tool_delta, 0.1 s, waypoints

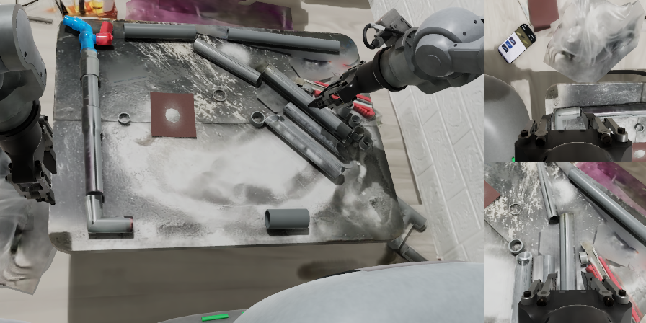R 326 799 605, -32 91 26, 64 1 77, 36. L -99 715 340, 20 98 2, -12 0 99, 44. Camera 841, 19 85 49, 98 -22 0

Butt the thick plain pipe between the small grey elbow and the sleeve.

R491500508500499500499 L500500500500500500501
